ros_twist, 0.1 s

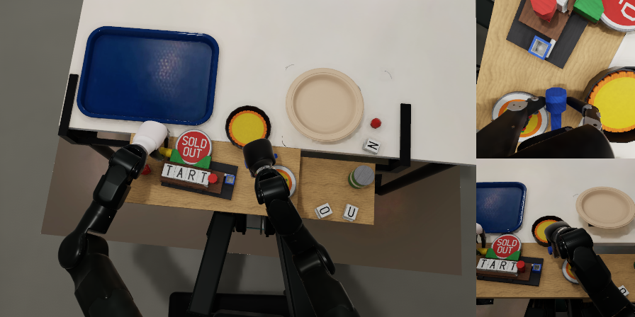R 477 47 61, -4 6 -100, 93 36 -1, 24, tips 0 101 182, 1 140 180, -8 100 123, -30 101 120, -51 110 120. L 494 301 26, -20 -23 -95, 98 -11 -18, 24, tips 12 108 184, 12 148 184, 14 106 127, 37 110 123, 59 116 121. Camera 226 54 1233, 22 2 -98, 9 -100 0

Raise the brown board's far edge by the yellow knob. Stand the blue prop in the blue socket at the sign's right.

right_twist: {linear: {x: -0.002, y: 0.009, z: 0.009}, angular: {x: 0.03, y: -0.03, z: 0.04}}
right_gripper: {position: 0.012}
right_thumb: {thumb_x: 0.000, thumb_y: 0.000, thumb_z: 0.000}
right_index: {index_x: 0.000, index_y: 0.000, index_z: 0.000}
right_middle: {middle_x: 0.000, middle_y: 0.000, middle_z: 0.000}
right_ring: {ring_x: 0.000, ring_y: 0.000, ring_z: 0.000}
right_little: {little_x: 0.000, little_y: 0.000, little_z: 0.000}
left_twist: {linear: {x: 0.003, y: -0.002, z: 0.000}, angular: {x: 0.00, y: 0.00, z: 0.00}}
left_gripper: {position: 0.011}
left_thumb: {thumb_x: 0.000, thumb_y: 0.000, thumb_z: 0.000}
left_index: {index_x: 0.000, index_y: 0.000, index_z: 0.000}
left_middle: {middle_x: 0.000, middle_y: 0.000, middle_z: 0.000}
left_ring: {ring_x: 0.000, ring_y: 0.000, ring_z: 0.000}
left_little: {little_x: 0.000, little_y: 0.000, little_z: 0.000}
